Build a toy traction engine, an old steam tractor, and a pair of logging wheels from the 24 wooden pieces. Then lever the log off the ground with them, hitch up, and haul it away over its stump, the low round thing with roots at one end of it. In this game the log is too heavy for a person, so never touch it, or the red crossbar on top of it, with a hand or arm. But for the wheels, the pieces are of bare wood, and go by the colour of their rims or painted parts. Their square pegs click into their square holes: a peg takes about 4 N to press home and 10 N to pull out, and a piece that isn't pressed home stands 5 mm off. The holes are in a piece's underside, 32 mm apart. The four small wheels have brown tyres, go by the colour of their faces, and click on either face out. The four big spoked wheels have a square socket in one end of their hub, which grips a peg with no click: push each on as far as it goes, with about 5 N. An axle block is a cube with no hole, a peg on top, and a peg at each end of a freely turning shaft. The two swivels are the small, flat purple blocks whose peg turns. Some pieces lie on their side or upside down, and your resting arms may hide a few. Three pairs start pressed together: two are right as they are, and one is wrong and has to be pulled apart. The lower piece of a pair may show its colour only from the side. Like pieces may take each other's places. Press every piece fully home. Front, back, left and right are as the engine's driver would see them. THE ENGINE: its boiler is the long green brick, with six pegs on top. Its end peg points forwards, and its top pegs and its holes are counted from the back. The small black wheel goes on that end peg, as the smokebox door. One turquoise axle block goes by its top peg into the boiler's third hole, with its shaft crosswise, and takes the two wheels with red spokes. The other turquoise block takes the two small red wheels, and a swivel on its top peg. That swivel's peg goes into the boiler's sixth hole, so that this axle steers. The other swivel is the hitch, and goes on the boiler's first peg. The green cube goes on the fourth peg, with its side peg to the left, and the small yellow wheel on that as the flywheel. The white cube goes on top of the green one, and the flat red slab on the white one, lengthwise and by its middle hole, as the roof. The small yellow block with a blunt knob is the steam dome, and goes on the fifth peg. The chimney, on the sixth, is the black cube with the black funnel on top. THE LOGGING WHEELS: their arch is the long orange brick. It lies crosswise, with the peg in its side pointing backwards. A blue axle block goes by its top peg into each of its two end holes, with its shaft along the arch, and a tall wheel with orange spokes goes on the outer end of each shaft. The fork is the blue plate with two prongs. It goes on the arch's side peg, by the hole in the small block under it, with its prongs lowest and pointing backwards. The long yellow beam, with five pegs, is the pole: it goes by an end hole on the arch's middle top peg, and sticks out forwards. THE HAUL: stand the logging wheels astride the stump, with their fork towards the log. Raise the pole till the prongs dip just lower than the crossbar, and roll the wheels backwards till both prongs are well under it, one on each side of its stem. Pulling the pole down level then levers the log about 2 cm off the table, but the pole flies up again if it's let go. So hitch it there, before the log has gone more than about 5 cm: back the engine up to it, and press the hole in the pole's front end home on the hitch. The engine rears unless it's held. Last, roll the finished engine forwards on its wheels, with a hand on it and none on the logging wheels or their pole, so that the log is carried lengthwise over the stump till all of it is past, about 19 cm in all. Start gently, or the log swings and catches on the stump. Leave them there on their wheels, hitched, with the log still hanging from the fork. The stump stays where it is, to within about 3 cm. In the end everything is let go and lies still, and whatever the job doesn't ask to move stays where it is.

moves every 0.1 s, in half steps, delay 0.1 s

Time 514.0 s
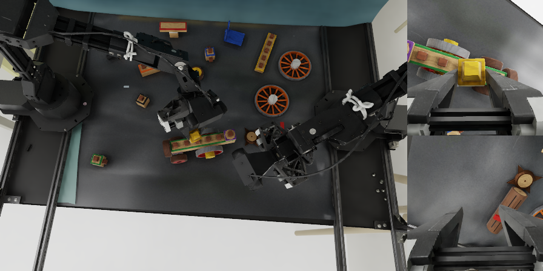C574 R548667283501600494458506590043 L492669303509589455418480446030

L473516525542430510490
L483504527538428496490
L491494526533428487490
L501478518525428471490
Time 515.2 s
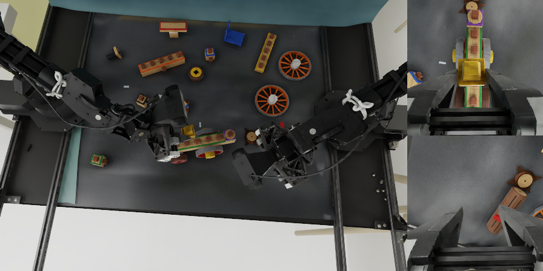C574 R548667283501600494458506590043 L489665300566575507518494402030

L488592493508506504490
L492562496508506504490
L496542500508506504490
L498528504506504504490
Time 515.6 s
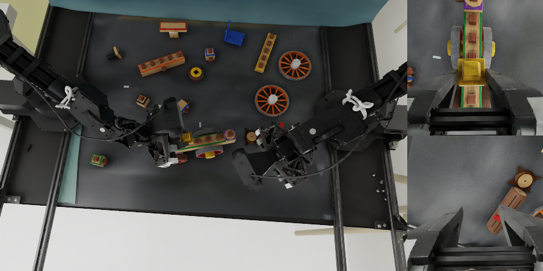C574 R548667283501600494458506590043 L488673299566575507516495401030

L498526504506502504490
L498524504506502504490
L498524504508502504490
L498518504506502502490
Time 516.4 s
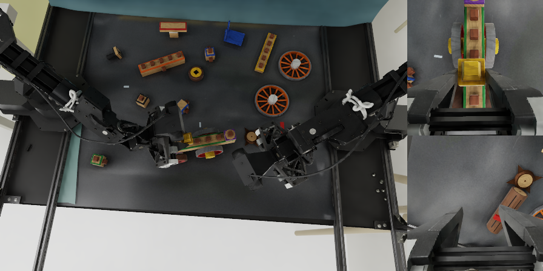C574 R548667283501600494458506590043 L488676300565575509515498401030

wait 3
L498500496500502496490
L496498494502502492490
L496500494502502494490
L496504496
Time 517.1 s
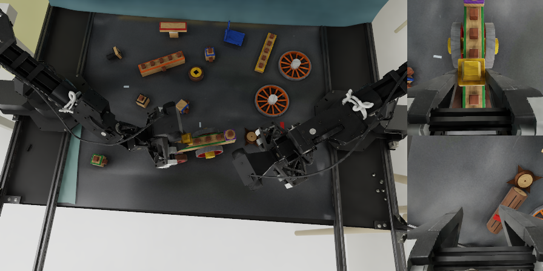C574 R548667283501600494458506590043 L487677299568573508515498401030

L498506500
L500508502
L500506502
L500504502
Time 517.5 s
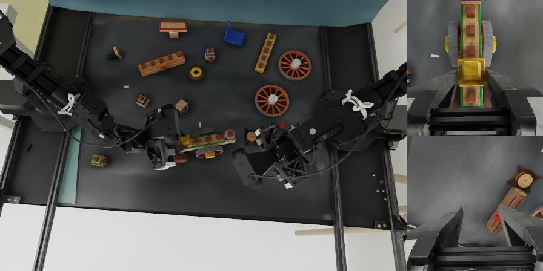C574 R548667283501600494458506590043 L487678298568573508514498401030

hold
hold
L500500504
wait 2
L500500502498500504490
L500500500498500510490
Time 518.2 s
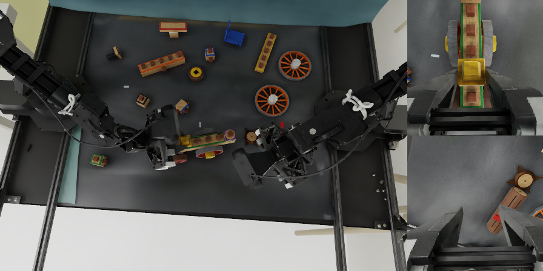C574 R548667283501600494458506590043 L487678298567573508514498401030

L500498502497498514490
L506494502497498512490
L508492502496496506490
L508494504
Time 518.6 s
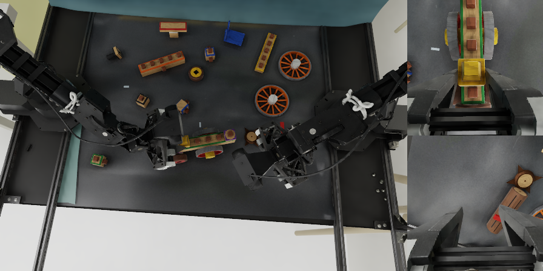C574 R548667283501600494458506590043 L485679298561579507514499401030

L508494502
L508492500
L508492500
L506496502
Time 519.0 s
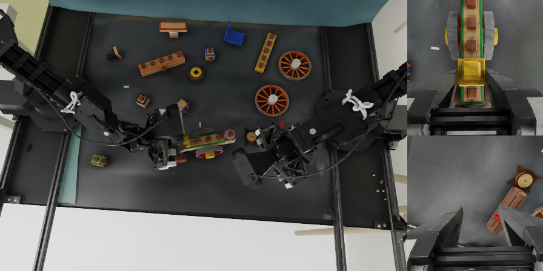C574 R548667283501600494458506590043 L486678298561579507515498401030

L504498502
hold
hold
hold
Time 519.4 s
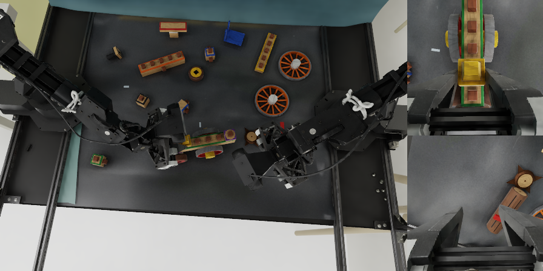C574 R548667283501600494458506590043 L487678299562578507515498401030

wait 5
L498506502
L494510504
L494512504
L492512506
L492512506
L494512506
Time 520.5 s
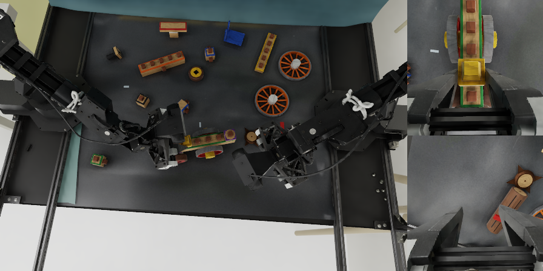C574 R548667283501600494458506590043 L487678298562578507514497401030

L494514504
L494516504
L494516504
L494518504
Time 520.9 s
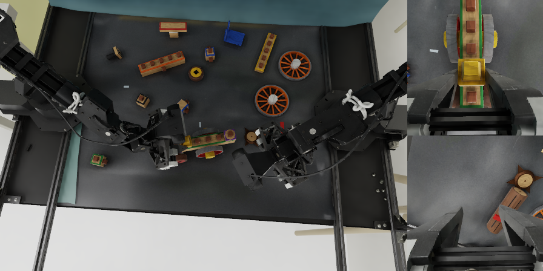C574 R548667283501600494458506590043 L487679298562578507514497401030

L492516504
L492516504
L492514504
L490516506
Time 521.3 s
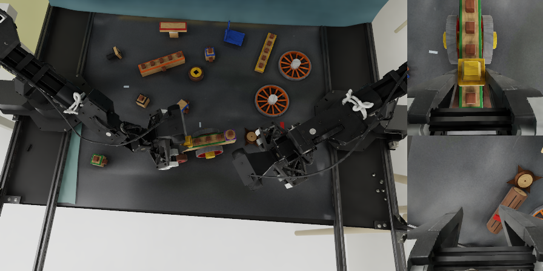C574 R548667283501600494458506590043 L487679298563577507514497401030

L490516506
L490514504
L490514504
L492512504
L492512502
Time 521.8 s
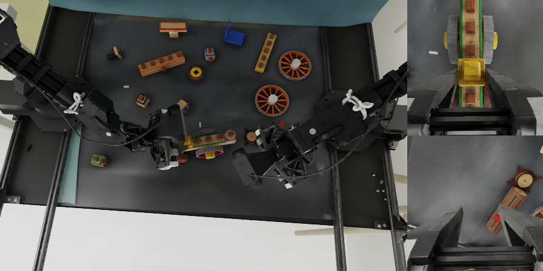C574 R548667283501600494458506590043 L487679298563577507514497401030

L492512504
L490512504
L492512502
L494510502
L496504500
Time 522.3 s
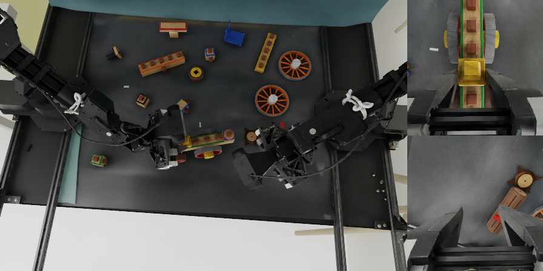C574 R548667283501600494458506590043 L486681299562578507514497401030

hold
L500506498
L500512498
L502514498
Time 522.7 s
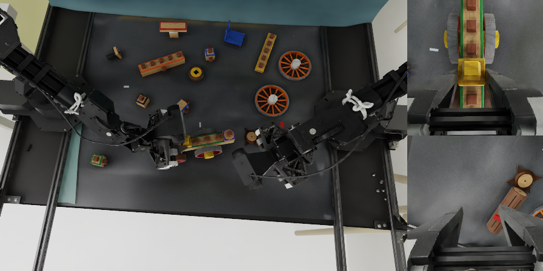C574 R548667283501600494458506590043 L487681299563578507514497401030

L502518498
L500520496
L500526496
L496526494
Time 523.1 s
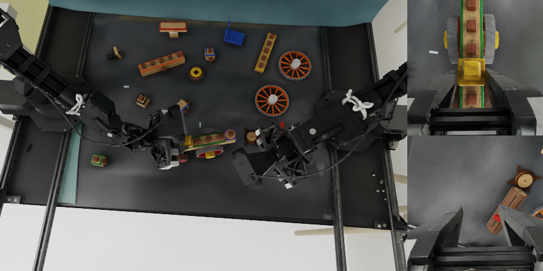C574 R548667283501600494458506590043 L488681299564577507515497401030

L494524496
L492522494
L492524496
L492514496
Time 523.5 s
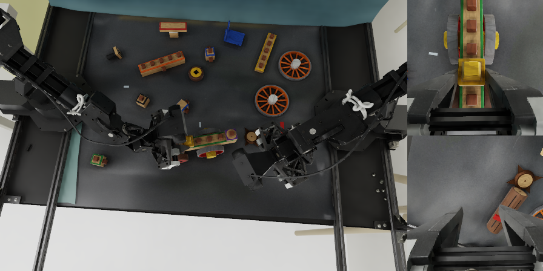C574 R548667283501600494458506590043 L488681299564576507515497401030

L492504496
L490494494
L492488496
L496488496
L500490496
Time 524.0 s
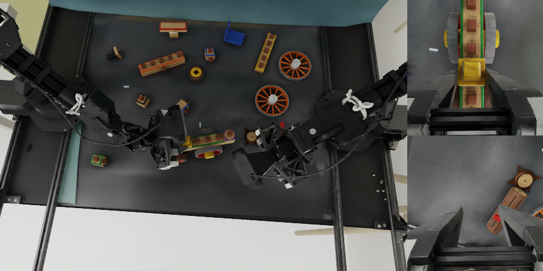C574 R548667283501600494458506590043 L487681299562579507515498401030

L502490498
L504490498
L504490498
L504490498
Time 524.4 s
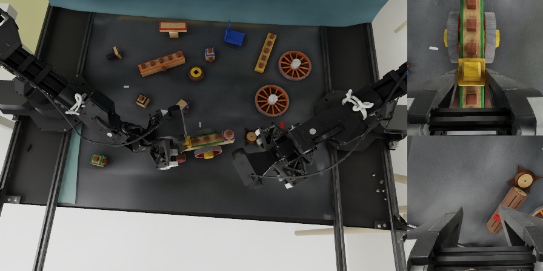C574 R548667283501600494458506590043 L486681299561579507515498401030

L504490498
L504490498
L504490498
L504492498
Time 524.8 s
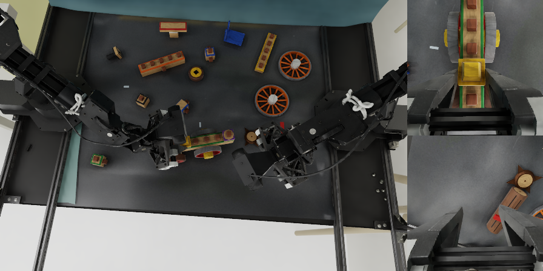C574 R548667283501600494458506590043 L486681299561579508515498401030

L504492498
L504492498
L504492498
L502496498
L502496500
L502496498
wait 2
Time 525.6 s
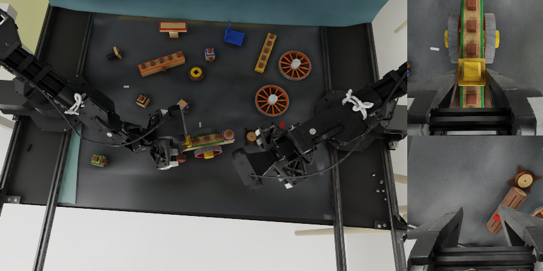C574 R548667283501600494458506590043 L487680299561579508515498401030

hold
L498514502500500502490
L494530506500500504490
L494534506
L492540506500500508490
L490540506500502508490
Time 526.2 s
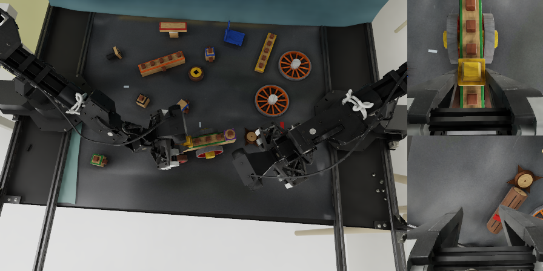C574 R548667283501600494458506590043 L488681298563578506514496401030

L488544507500500510490
L484548505500500510490
L482552505501500512490
L484540501500502510490
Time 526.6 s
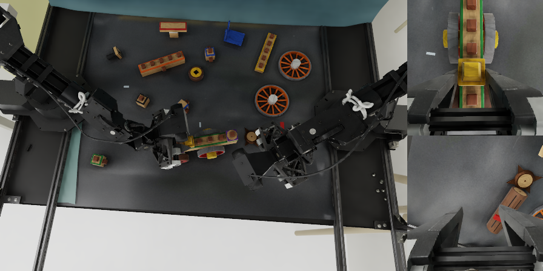C574 R548667283501600494458506590043 L489681299563577504514494401030

L486528497500500508490
L486530497500500508490
L482534499500500508490
L484522501500500508490
L482510501502500508490
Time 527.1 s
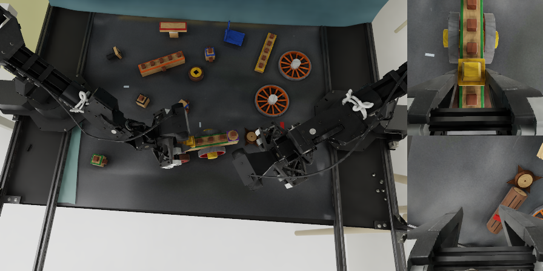C574 R548667283501600494458506590043 L489681299563577503513493401030

L482498499502498508490
L486488499500498506490
L490490498
L496494498
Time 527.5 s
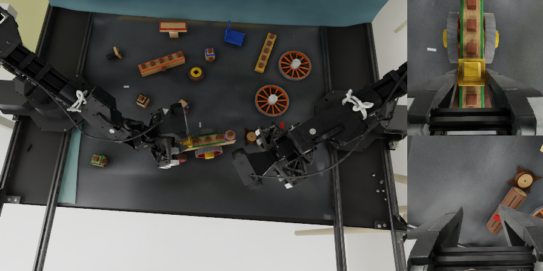C574 R548667283501600494458506590043 L487680299561579504514494401030

hold
hold
hold
hold
hold
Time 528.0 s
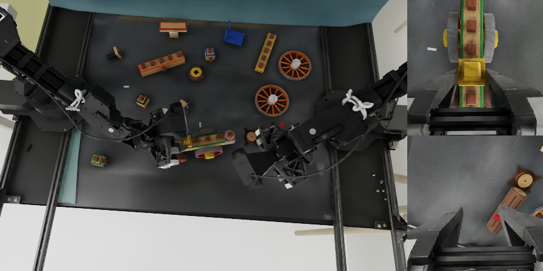C574 R548667283501600494458506590043 L487680299561579504514494401030

hold
L498488498
L498476498
L498478500
L498488500
